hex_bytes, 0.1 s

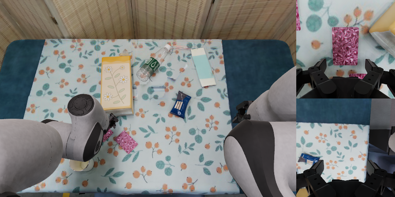R 240 568 131, 0 100 -2, -1 -2 -100, 85. L -185 839 212, 0 100 1, 69 -1 72, 79. Camera 870, -1 92 40, 100 1 0

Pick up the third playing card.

8008008008008008000008017FD808800800800114
